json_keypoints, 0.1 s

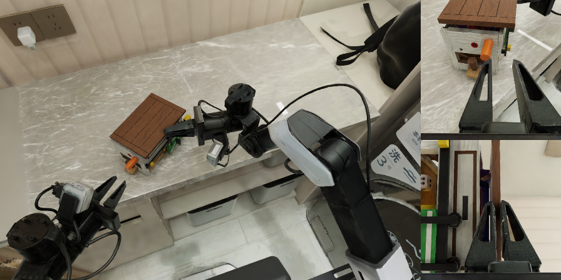R 450 -11 123, 10 100 1, -1 -1 100, 8. L 352 128 133, 73 -64 -25, -66 -75 -2, 23. Camera 81 10 675, 49 -16 -85, -31 -95 0
{"right": {"points": [438.2, -130.7, 122.7, 449.8, -11.2, 109.4, 449.6, -11.3, 137.4]}, "left": {"points": [264.9, 205.1, 163.3, 337.9, 112.5, 132.5, 366.2, 144.2, 133.3]}}

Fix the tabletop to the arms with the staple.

{"right": {"points": [443.4, -130.5, 109.7, 457.3, -11.4, 99.1, 457.5, -11.3, 119.1]}, "left": {"points": [261.7, 205.6, 161.3, 333.0, 111.8, 130.2, 361.4, 142.8, 130.2]}}
